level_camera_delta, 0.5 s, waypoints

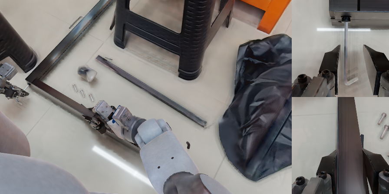R -197 905 391, -74 50 45, 51 0 86, 28. L -426 911 474, 26 91 32, 85 -6 -52, 25. Camera 951, 0 89 45, 100 0 0

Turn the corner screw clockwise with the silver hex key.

R500500500500500500472 L494501503491501485487
